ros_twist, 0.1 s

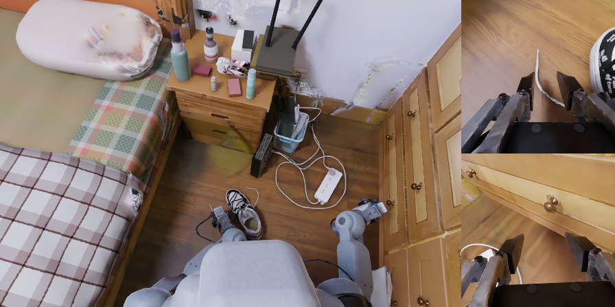R 372 -614 246, 38 -69 -61, -92 -38 -13, 57. L 438 77 43, 62 26 -74, 39 -92 1, 30. Camera 27 38 1448, 47 -3 -88, -5 -100 1

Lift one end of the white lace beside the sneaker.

right_twist: {linear: {x: 0.001, y: -0.040, z: 0.007}, angular: {x: 0.01, y: -0.03, z: -0.10}}
right_gripper: {position: 0.057}
left_twist: {linear: {x: 0.003, y: 0.014, z: 0.005}, angular: {x: 0.06, y: 0.00, z: -0.02}}
left_gripper: {position: 0.028}
